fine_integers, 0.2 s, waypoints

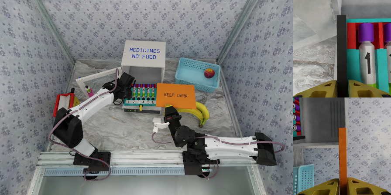R 195 -102 274, 96 27 -1, 1 0 100, 6. L 350 129 164, 55 1 -84, -1 -100 -2, 9. Camera -161 -1 978, 50 0 -86, -1 -100 0
19506,-10186,27442,10684,14151,14078,590,35012,12874,16400,-29956,313,-8945,884

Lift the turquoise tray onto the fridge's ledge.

19506,-10195,27445,10676,14146,14074,0,36664,11885,13751,-30390,1085,-8792,0
